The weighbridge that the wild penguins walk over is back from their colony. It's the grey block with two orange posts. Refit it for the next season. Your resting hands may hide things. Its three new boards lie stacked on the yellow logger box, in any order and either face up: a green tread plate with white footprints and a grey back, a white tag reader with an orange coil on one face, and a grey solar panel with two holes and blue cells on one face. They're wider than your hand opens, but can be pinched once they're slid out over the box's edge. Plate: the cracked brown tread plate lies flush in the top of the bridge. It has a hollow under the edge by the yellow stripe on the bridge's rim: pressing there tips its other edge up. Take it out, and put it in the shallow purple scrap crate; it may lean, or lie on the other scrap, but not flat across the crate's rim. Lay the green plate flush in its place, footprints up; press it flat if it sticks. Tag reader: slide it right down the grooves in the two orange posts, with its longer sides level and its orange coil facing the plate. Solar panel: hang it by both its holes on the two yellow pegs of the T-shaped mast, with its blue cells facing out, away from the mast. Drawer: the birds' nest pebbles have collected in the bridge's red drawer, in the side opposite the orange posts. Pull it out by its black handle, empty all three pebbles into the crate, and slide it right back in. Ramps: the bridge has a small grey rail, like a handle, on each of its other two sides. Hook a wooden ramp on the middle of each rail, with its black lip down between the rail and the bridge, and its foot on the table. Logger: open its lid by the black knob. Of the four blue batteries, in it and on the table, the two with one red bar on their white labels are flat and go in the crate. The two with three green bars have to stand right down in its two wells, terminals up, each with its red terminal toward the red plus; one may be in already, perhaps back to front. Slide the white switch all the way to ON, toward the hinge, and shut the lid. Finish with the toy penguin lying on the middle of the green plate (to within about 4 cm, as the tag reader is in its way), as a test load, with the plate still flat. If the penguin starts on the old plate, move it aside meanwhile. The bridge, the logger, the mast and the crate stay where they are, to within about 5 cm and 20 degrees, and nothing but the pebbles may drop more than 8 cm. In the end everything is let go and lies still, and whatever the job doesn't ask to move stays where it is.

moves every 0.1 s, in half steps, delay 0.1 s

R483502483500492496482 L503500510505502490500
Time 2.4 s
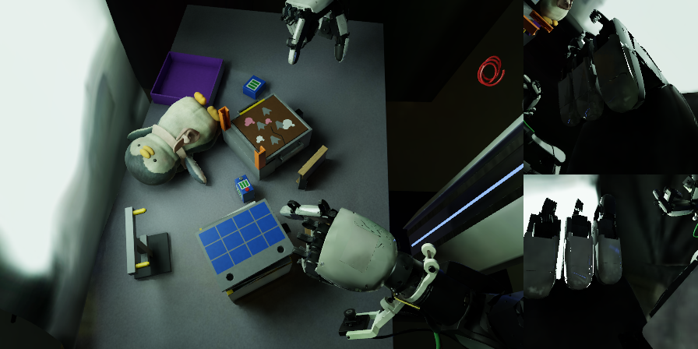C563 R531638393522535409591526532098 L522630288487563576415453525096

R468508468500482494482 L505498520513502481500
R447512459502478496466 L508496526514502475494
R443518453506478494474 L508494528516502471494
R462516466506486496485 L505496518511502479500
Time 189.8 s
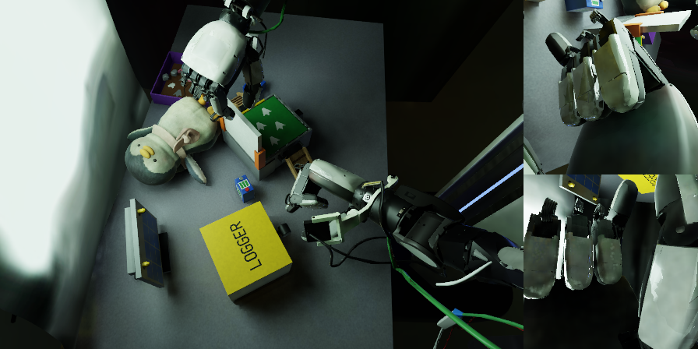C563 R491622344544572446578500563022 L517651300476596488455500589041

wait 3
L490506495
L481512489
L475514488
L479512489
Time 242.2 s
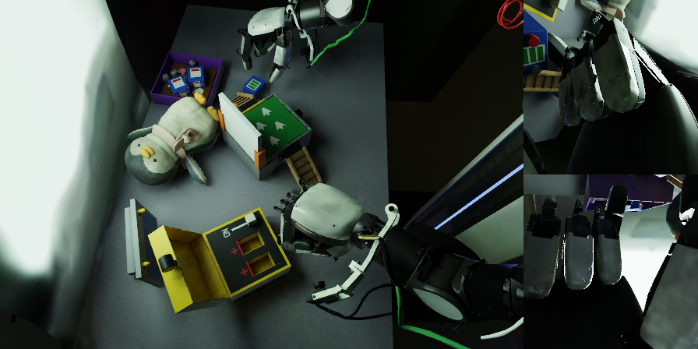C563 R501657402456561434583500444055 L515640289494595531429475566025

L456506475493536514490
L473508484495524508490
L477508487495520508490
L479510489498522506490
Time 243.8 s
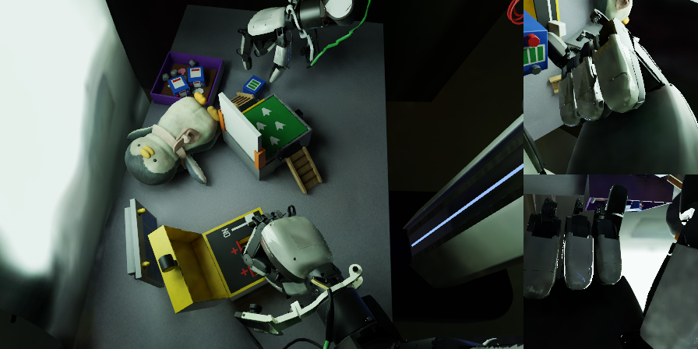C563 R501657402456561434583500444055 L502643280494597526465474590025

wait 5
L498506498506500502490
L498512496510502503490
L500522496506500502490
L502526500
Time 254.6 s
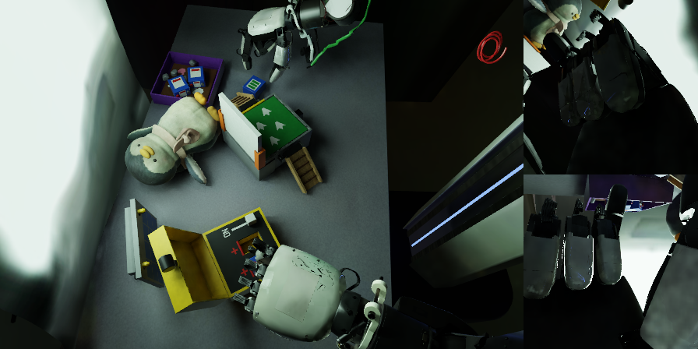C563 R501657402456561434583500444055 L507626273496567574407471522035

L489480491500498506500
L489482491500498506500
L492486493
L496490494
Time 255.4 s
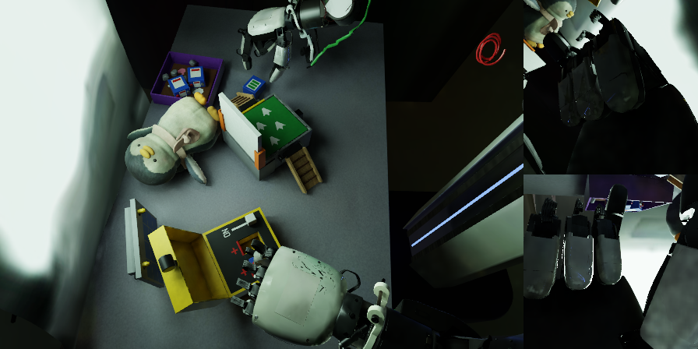C563 R501657402456561434583500444055 L506623272494567574407469521035

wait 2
R496516494
R493530490
R493536488
R497536484500500498500
R495534486
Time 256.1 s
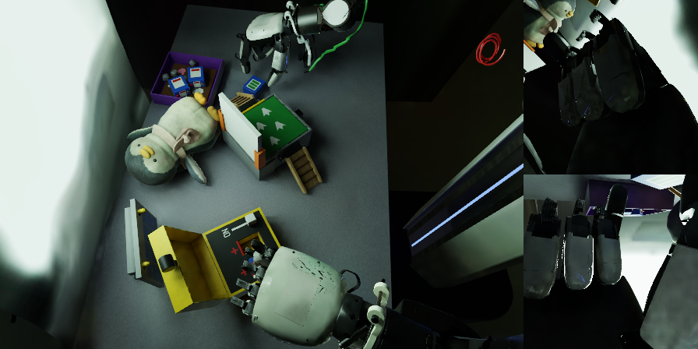C563 R499661401455561435582500443055 L506623272494567574407468521035

R495530490
R498520494
R498512496
R498506498500500500460
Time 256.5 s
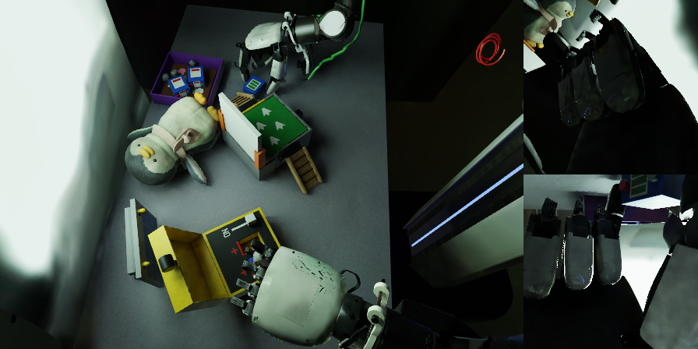C563 R499665400456561435582499443055 L506623272494567574407468521035

R498504500500500500460
R500502502500500500460
R500502502500500500465
R500502502500500500465
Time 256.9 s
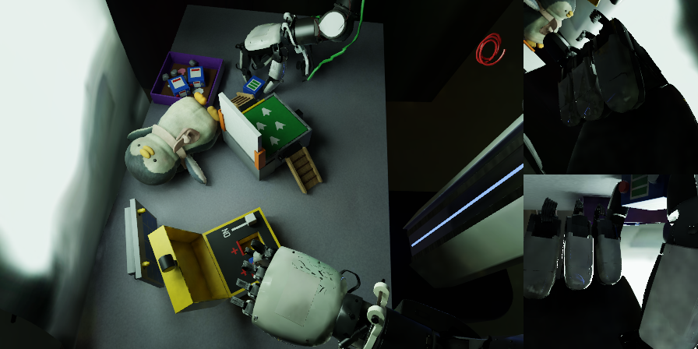C563 R499666399455561435582499443039 L506623272494567574407468521035

R500502502500500500465
R500488502
R500472500
R500462498
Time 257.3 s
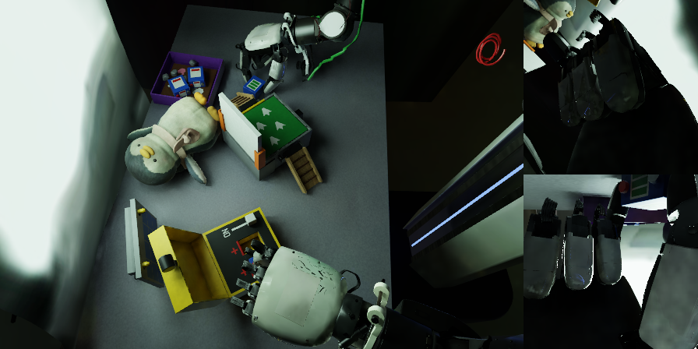C563 R499665399456562435583499444039 L506623272494567574407468521035

R496454500
R496470502
R498486502
R500494500
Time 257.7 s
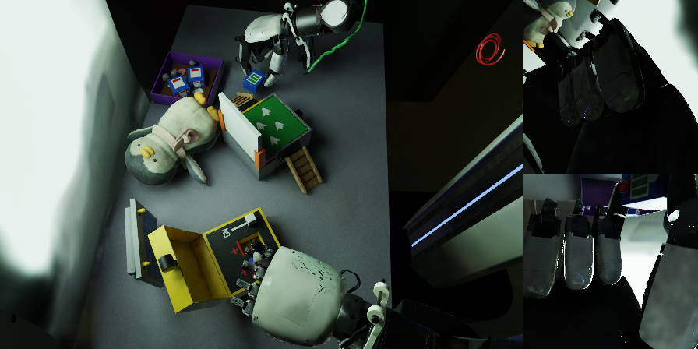C563 R499660399456562435583499444039 L506623272494567574407468521035

R500496498
R498496498
R498496498
hold
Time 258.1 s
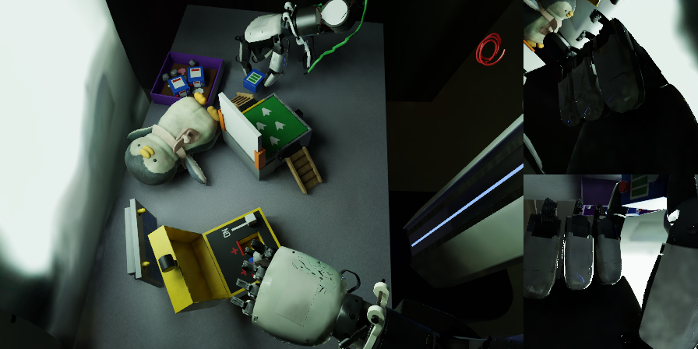C563 R499659399456561435583499444039 L506623272494567574407468521035

hold
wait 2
R502494502512494499490
R502488506522490499490
R500482506526488498490
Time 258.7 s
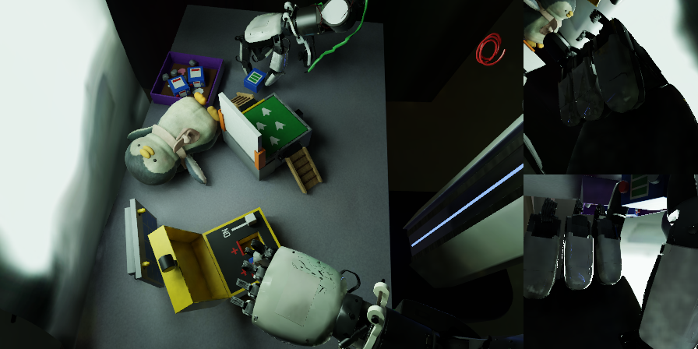C563 R499659400458566437584502446039 L506623272494567574407468521035

R500480508532486498490
R501482510532486498490
R500484508532486496490
R500486508534486496490
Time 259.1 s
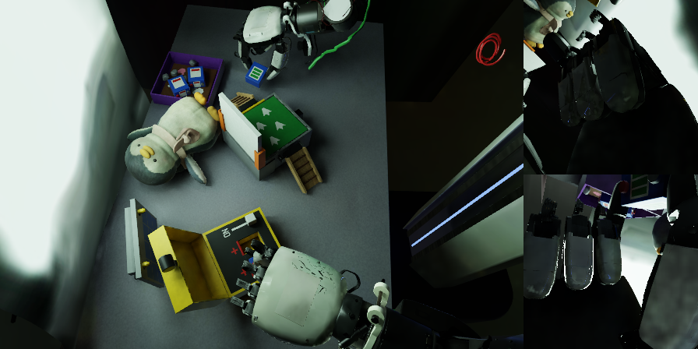C563 R500655402466580451590511457039 L506623272494567574407468521035

R500488506532486496490
R502490506534486496490
R502492504534486494490
R500494502534486494490
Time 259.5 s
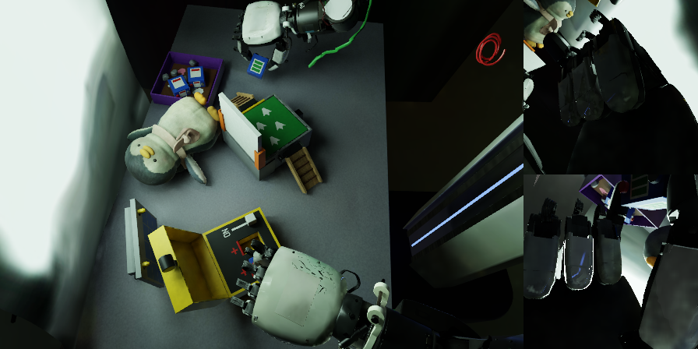C563 R500652406473592471594518470039 L506623272494567574407468521035

R500496504532486494490
R500496506534488494490
R498496508536488494490
R498498506534490494490
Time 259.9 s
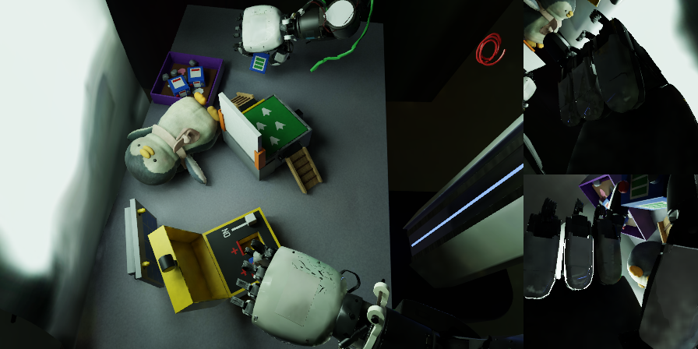C563 R501651409480598493597518484039 L506623272494567574407468521035

R498500506534490494490
R498502508536490492490
R499504510536490492490
R499506510536490492490
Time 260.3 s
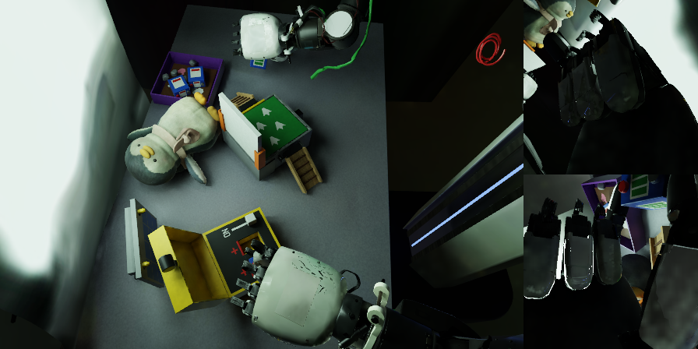C563 R500650411485597517599516496039 L506623272494567574407468521035

R501508510536490492490
R501510510536490492490
R500512508537490490490
R498516508535492490490
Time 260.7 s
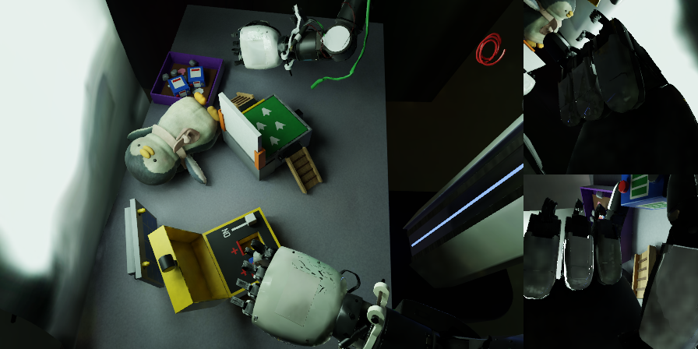C563 R500650414489590541599509507039 L506623272494567574407468521035

R498520506533492490490
R500528504527492490490
R500534500518494493490
R500524498510496495490
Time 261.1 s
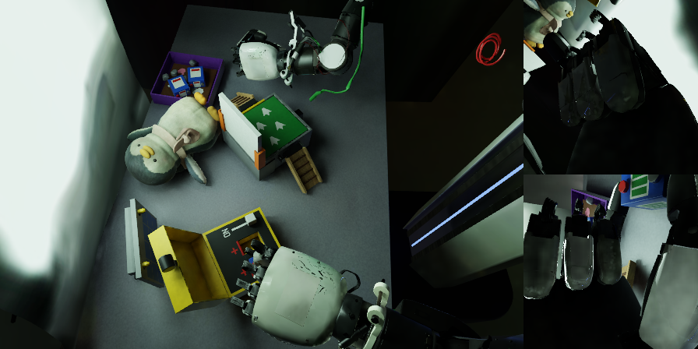C563 R500654416492580559599501513039 L506623272494567574407468521035

R500520498
R500520498
R500520500
R500514498
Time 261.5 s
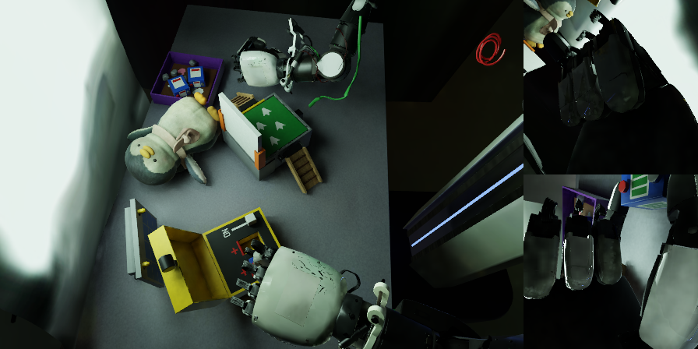C563 R500658416493579561599499514039 L506623272494567574407468521035

R500510498
R500508500
R500506502502500500526
R500504500502500500526
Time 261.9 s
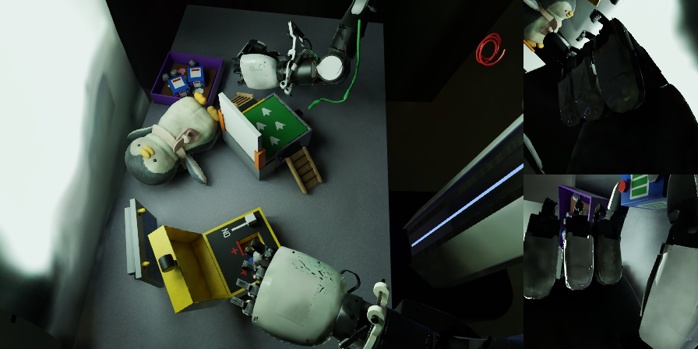C563 R500659416493579561599499514039 L506623272494567574407468521035

R500502500500500500520
R500502500500500500513
R500502500500500500508
R500502500500500500506
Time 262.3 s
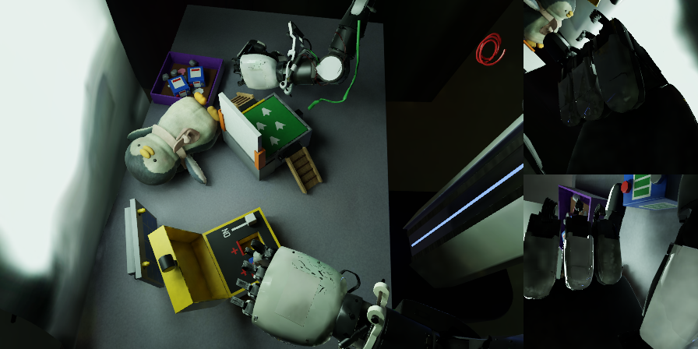C563 R500659416493579561599499514053 L506623272494567574407468521035

R502502500500500500505
R502502500500500500505
R500502500500500500505
R500500500490500499500
R500500502480500497500
R500496504474500496500
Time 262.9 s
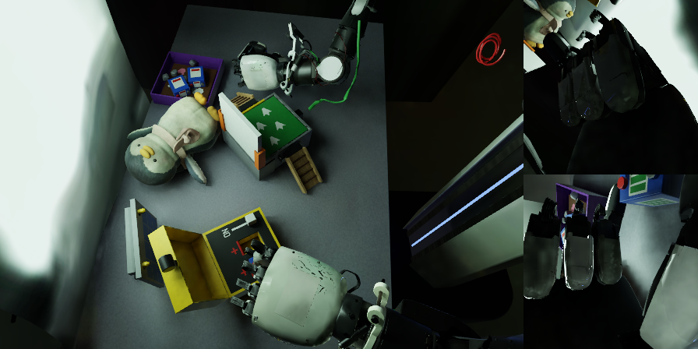C563 R500661415493581558599498514054 L506623272494567574407468521035

R499490510474500498500
R499488512472500498500
R501492512472500496500
R499490512472500496500
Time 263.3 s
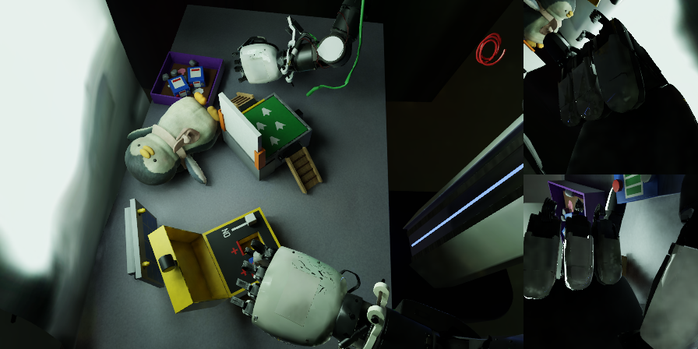C563 R500661415495591540599499515055 L506623272494567574407468521035

R499490512472502496500
R499492510470502496500
R499492510470500498500
R499492512472500498500
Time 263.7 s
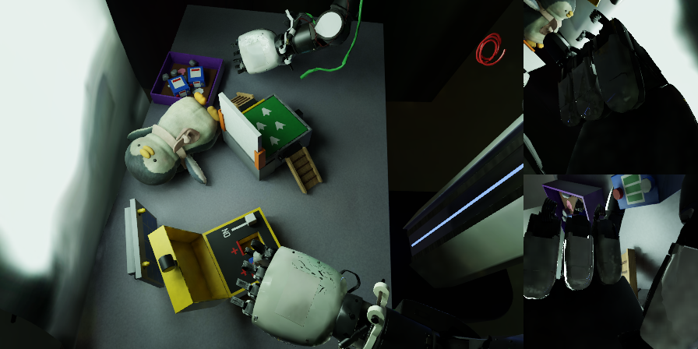C563 R500661415498598519599499514055 L506623272494567574407468521035

R499492512474498496500
R499494512474498496500
R499494512474500496500
R499494516474500498500
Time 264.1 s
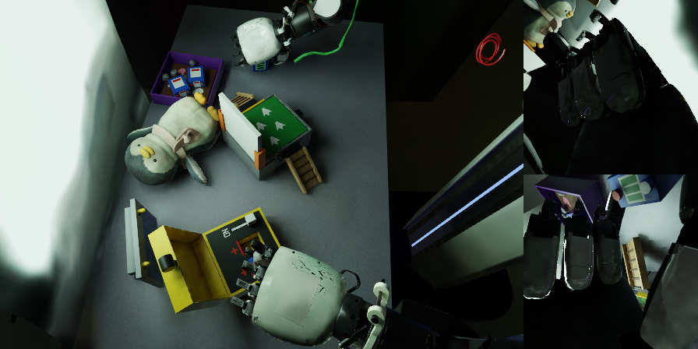C563 R501661415501600496599499515055 L506623272494567574407468521035

R499496518474500498500
R497494520480498497500
R497494520484498497500
R499496518494498498500
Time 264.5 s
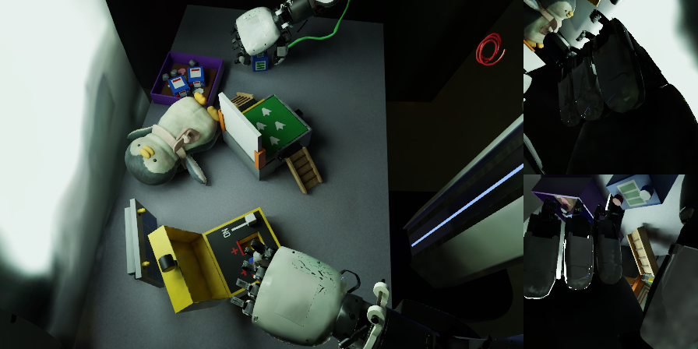C563 R501661415504597475599500514055 L506623272494567574407468521035

R499496516
R498498506
hold
hold
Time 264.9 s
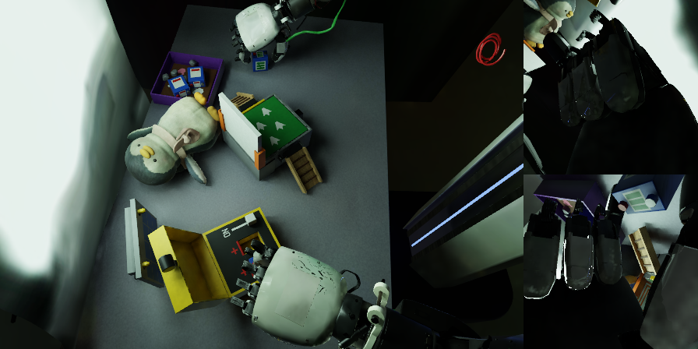C563 R501660417504597475599499515055 L506623272494567574407468521035

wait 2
R498498500500500500496
R496498498
R498500498500500500460
R498500498498500500460
R498500498498500500460
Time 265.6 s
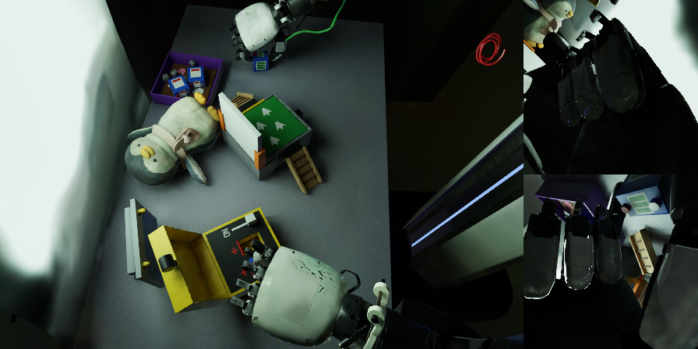C563 R500660417505597475599499515041 L506623272494567574407468521035

R500500500500500500466
R500500498500500500466
R500500498500500500466
R500478498
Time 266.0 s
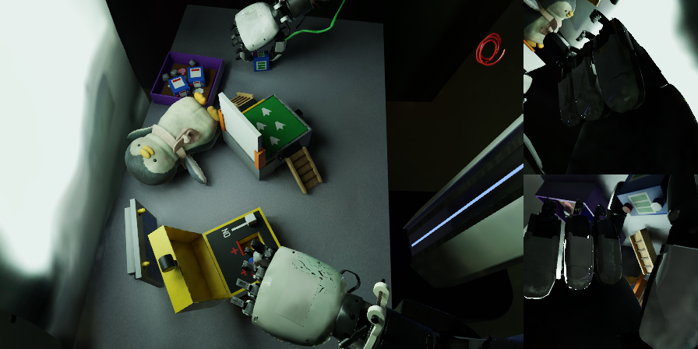C563 R500660417505597475599499515039 L506623272494567574407468521035

R500458498
R500448498
R500446502
R502466500
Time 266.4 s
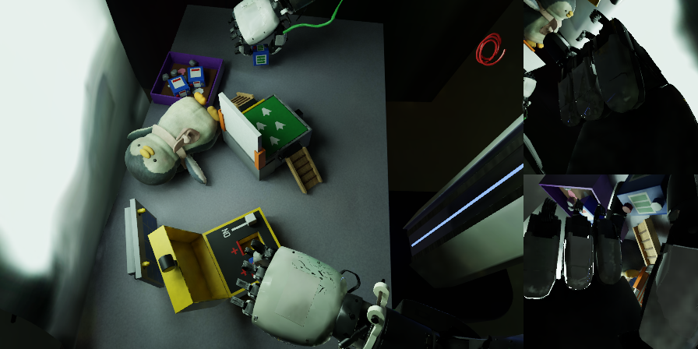C563 R500653417505597477599499517039 L506623272494567574407468521035

R502486498494504500490
hold
hold
hold
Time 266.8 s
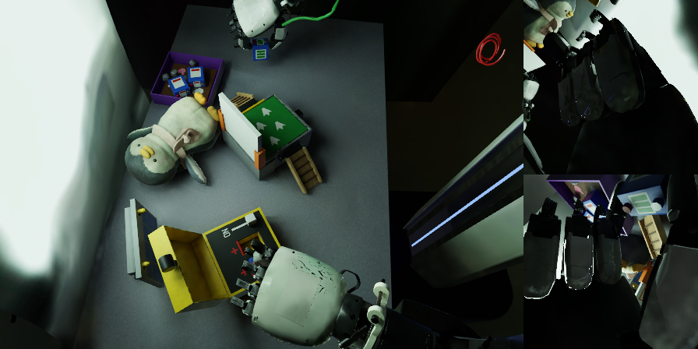C563 R500650417504597475599499515039 L506623272494567574407468521035

hold
R504488472494496502490
R511478445488492503490
R507482455490494503490
R509482455488494501490
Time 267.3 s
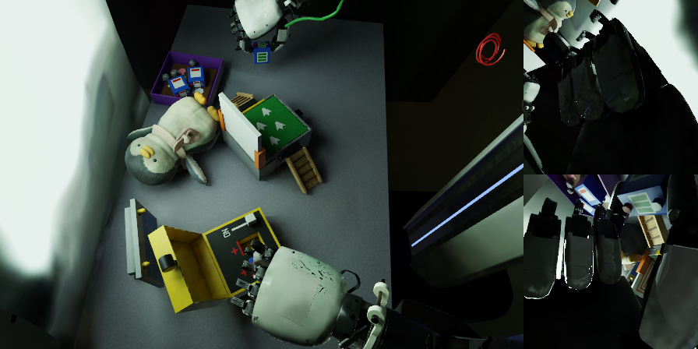C563 R501648411504596471598501518039 L506623272494567574407468521035

R511476445486492503490
R512470433484492503490
R514472429486490503490
R514474429484490503490
